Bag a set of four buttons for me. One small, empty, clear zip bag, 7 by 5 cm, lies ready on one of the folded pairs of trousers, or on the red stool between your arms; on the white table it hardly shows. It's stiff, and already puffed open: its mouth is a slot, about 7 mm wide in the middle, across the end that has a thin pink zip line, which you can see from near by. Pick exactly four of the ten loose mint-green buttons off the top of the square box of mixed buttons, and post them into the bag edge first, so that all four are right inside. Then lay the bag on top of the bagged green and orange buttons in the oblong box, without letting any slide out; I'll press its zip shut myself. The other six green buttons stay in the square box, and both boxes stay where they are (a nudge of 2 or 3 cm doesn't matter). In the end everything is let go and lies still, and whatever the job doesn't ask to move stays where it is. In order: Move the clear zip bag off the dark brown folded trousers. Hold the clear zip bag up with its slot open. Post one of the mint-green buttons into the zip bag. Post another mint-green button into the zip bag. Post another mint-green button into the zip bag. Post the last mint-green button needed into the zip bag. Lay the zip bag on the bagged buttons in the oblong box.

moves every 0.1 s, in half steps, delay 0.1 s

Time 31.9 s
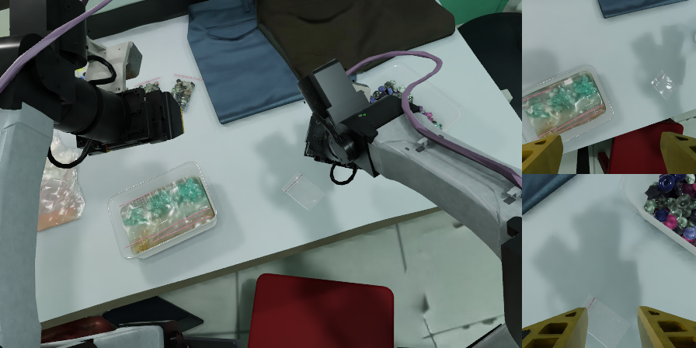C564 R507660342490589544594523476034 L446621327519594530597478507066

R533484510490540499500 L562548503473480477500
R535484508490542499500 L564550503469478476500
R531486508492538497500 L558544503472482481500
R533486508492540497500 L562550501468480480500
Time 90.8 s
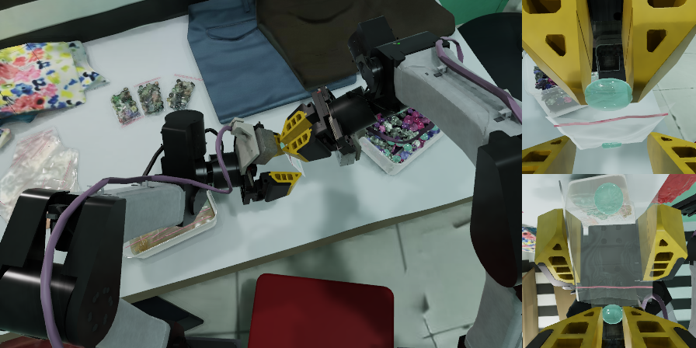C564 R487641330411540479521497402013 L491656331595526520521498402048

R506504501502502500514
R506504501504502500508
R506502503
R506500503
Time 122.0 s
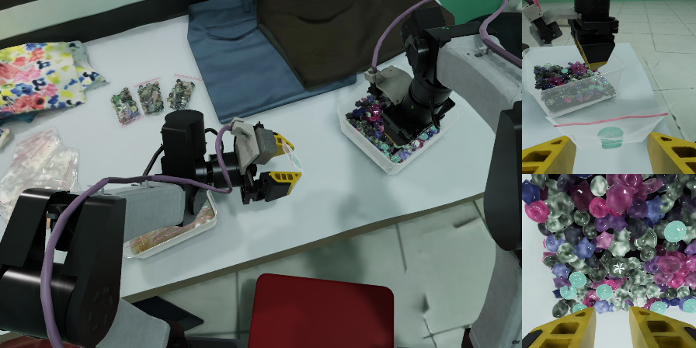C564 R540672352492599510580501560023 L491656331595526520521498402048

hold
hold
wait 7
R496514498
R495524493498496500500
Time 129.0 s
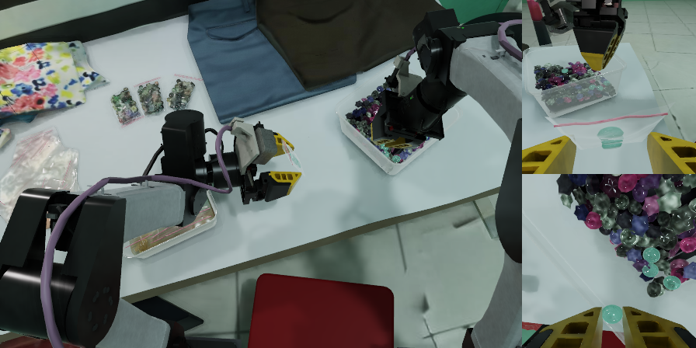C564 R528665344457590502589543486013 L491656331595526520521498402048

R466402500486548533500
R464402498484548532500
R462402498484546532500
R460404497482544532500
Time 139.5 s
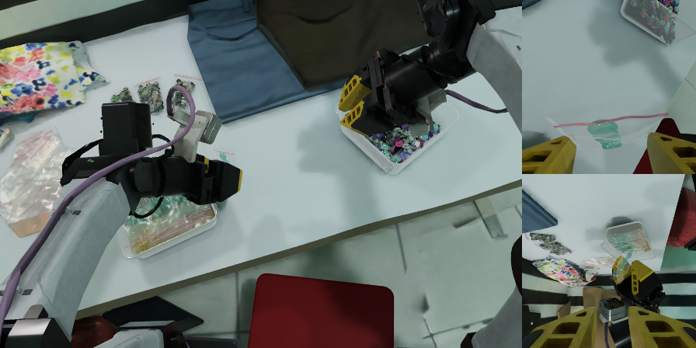C564 R509630335427569501501502400022 L462654327559574534579457456048

R498504502 L435518470447464526500
R498504500 L433518468445464526500
R498504500 L433518466445466526500
R498504498 L432516466444466528500
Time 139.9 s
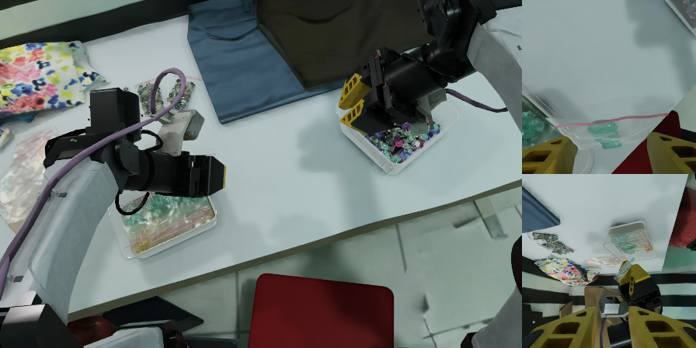C564 R509630336427568502501503400022 L454654326546585526588459479048

R498506498 L432516462444468528500
R498506498 L432516460444468530500
R500504498 L430516458446470530500
L430516458444472530500
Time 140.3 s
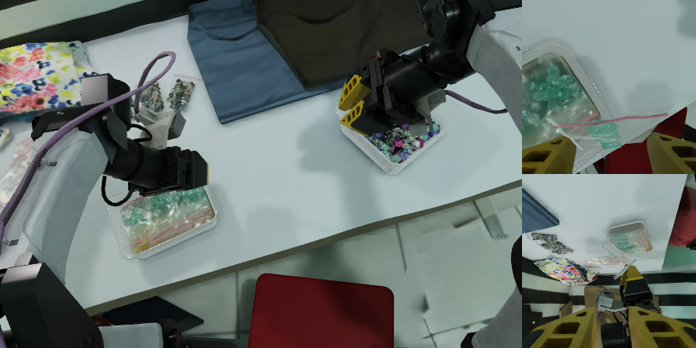C564 R509630336427568501501502400022 L445656324533593512594466500048

L431516456444472532500
L435516456446476530500
L449512458457482525500
L455512458461486524500
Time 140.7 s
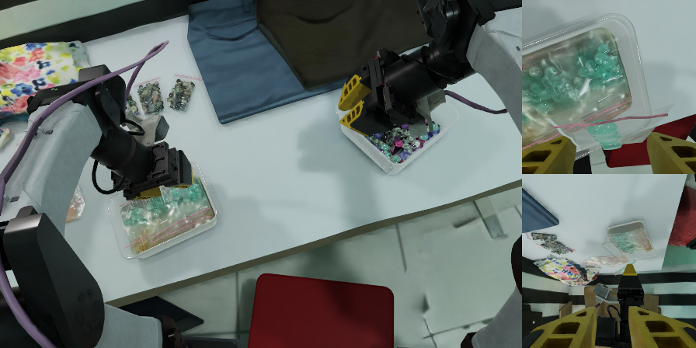C564 R509630335427568501501502400022 L437659323522597496596479517048

L460510461463488522500
L464512466465490520500
L466510468468490518500
L473504471474492513500
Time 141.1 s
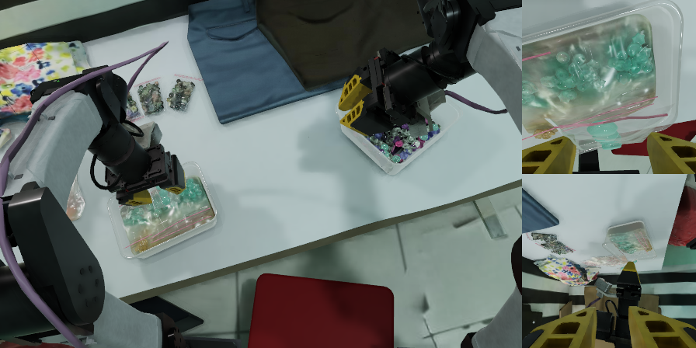C564 R509630336427568501501502400022 L433661321516598487597487523048

L477504471476496513500
L481508474476498513500
L481512472472498515500
L483512474474498515500
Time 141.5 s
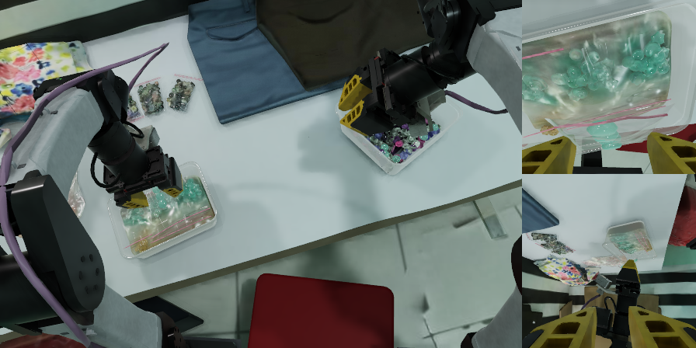C564 R509630336427568501501502400022 L432663321513598482596491525048

L485504474476498513500
L489498475481500510500
L491494477483500508500
L491494475485500506500
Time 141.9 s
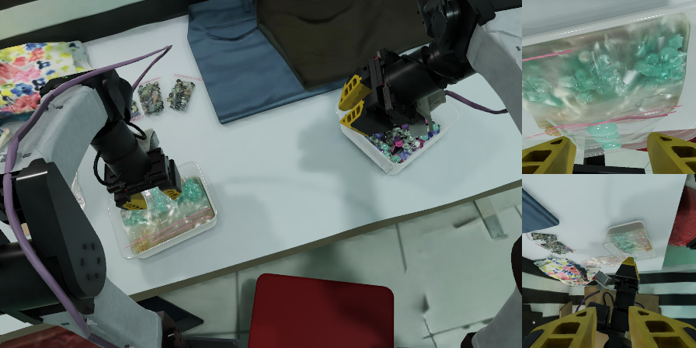C564 R509630336427568501501502400022 L431664320511597479596495527048

L493494475483500506500
L493494475483500506500
L493496477485500506500
L496498481489502505500
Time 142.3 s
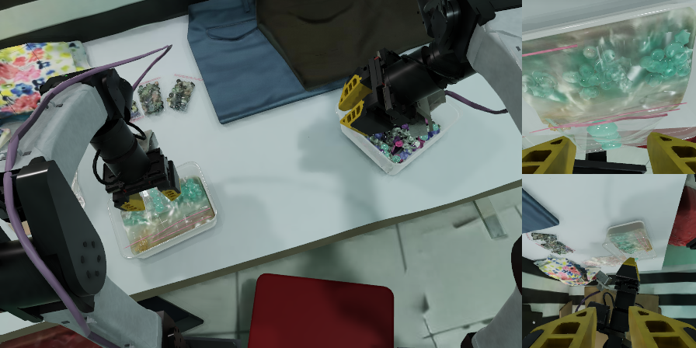C564 R509630336427568501501502400022 L430664319509597476596498527048

L497498488494502503500
L501498494
hold
hold
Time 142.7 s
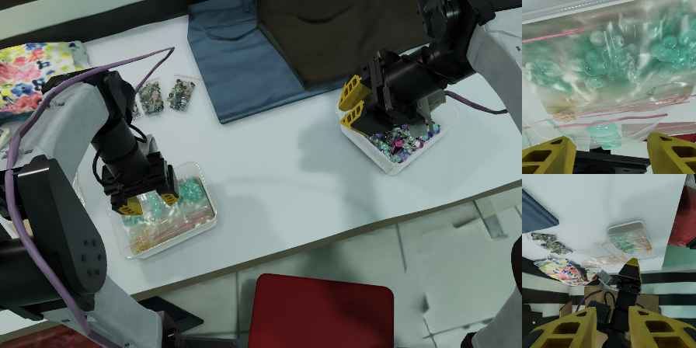C564 R509630335427568501501502400022 L430664317508596472597500526048

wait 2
L502514504
L502526504
L501538506
L502542504
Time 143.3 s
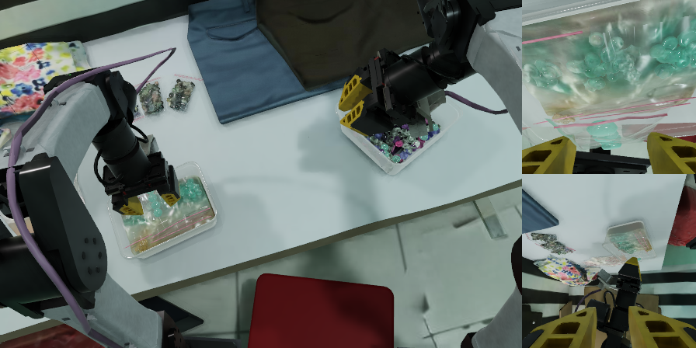C564 R509630335427568501501502400022 L430665318507596472597500526048

L502540502
L502530502
L502528500
L500528498
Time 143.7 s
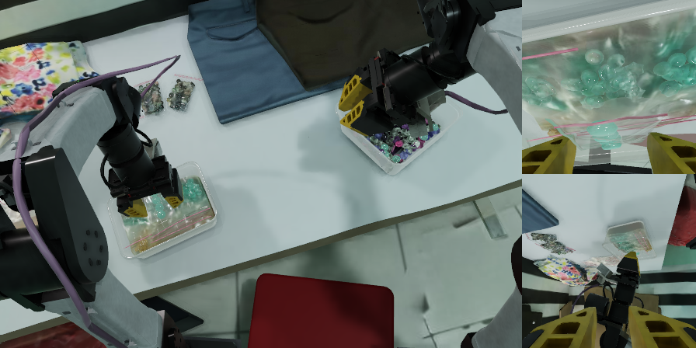C564 R509630335427568501501502400022 L430669318507596472597500526048

L502530496
L502526498
L500524498
L500522498
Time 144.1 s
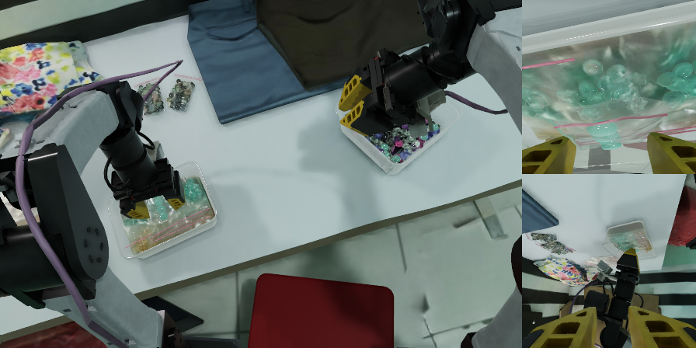C564 R509630335427568501501502400022 L430672319507596473597500526048

L501520494
L501516494
L501514494
L501512494
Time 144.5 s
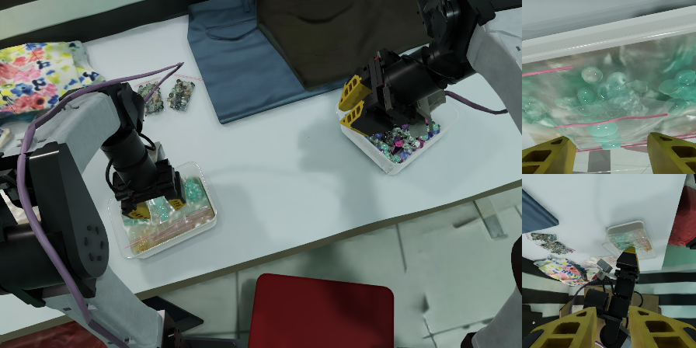C564 R509630335427568501501502400022 L430673319507596473597500526048

L501512494
L501512494
L500510496
L500508498
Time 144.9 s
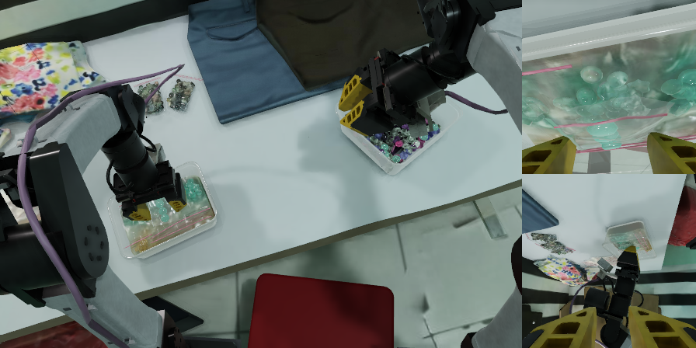C564 R509630335427568501501502400022 L430673318507596472597500526048

L500506500
L500506502
L502504502
L500504504
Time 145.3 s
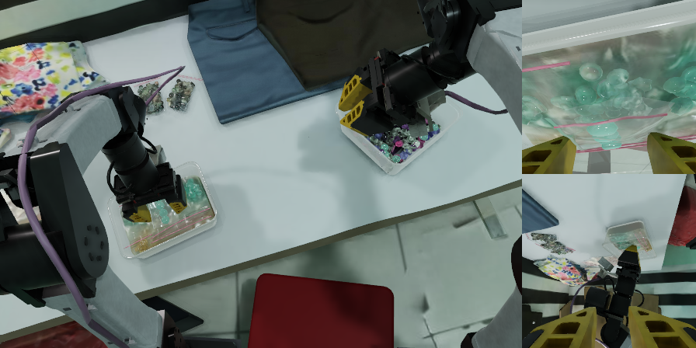C564 R509630335427568501501502400022 L430674317508596471597500526048

L499504506
L499502506
L499502506
L499502506
L500502504
L500502504
L500502504
L500502504502500498514
L500500504502500498512
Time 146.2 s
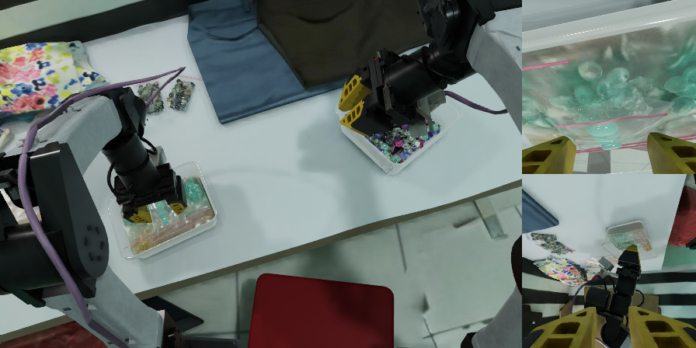C564 R509630335427568501501502400022 L430674317508596472597500526052

L501500506502500500507
L502492496
L501492492
L501492492
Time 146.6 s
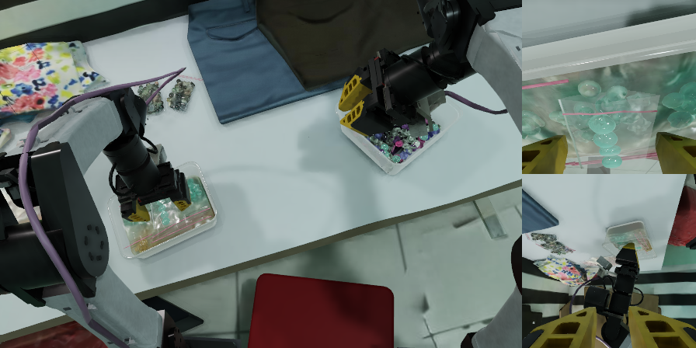C564 R509630335427568501501502400022 L430675319507596475597499526060

L501468492
L501444494
L500412498
L500390500
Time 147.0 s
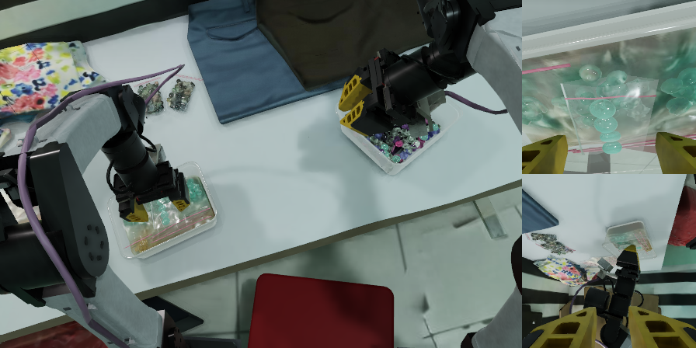C564 R509630335427568501501502400022 L430671319508596472597500526060

L501378494
L501378488
L504414482
L505450478
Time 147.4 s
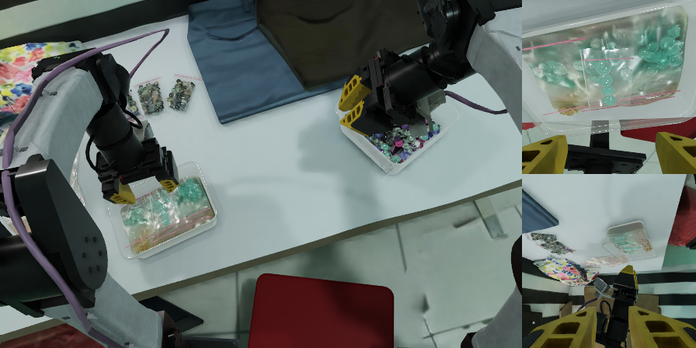C564 R509630335427568501501502400022 L430655321507596475597499526060

L505476478
L502482486
L501484492
L501484494
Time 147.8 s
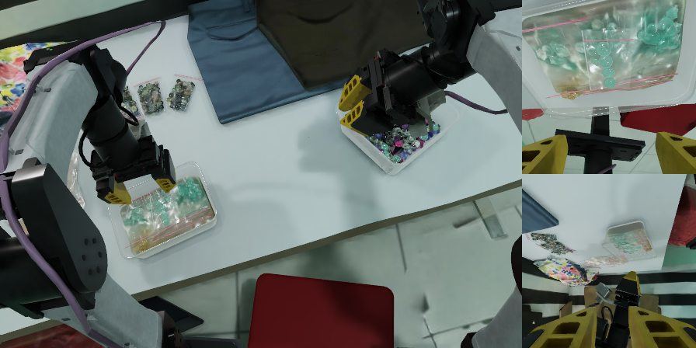C564 R509630335427568501501502400022 L430653318508595471597500526060

L500486498
L500488500
L500494502
L500498504
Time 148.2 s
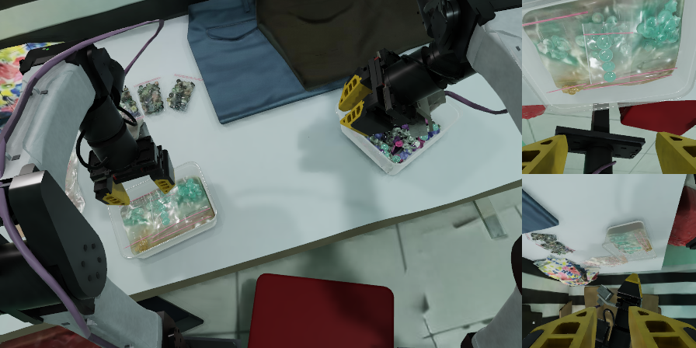C564 R509630335427568501501502400022 L430652318508596472597500526060

hold
hold
hold
hold
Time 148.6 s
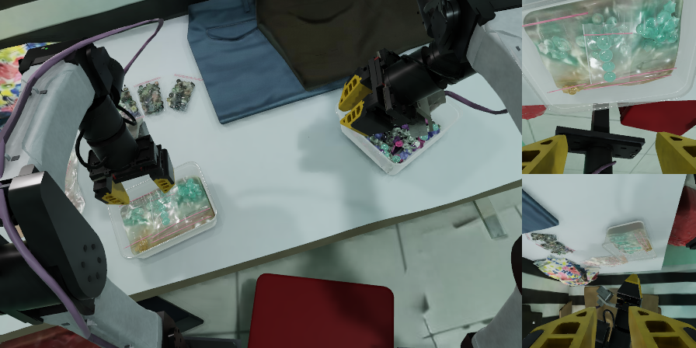C564 R509630335427568501501502400022 L430652318508596472597500526060

hold
hold
hold
hold
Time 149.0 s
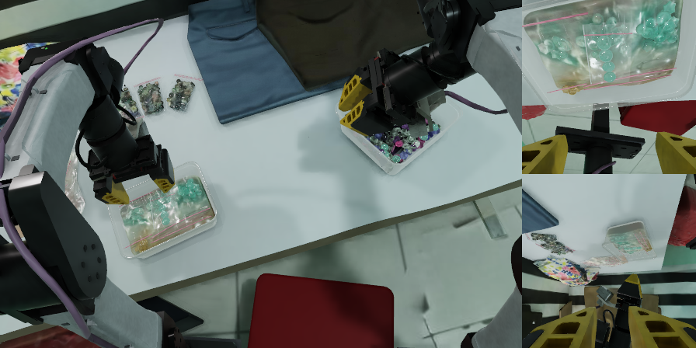C564 R509630335427568501501502400022 L430652318508596472597500526060

hold
hold
hold
hold
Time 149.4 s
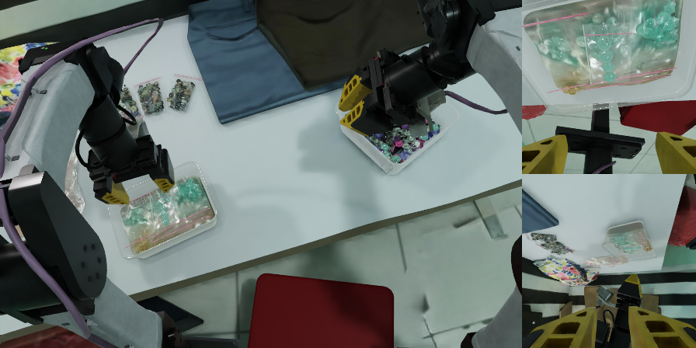C564 R509630335427568501501502400022 L430652318508596472597500526060

done
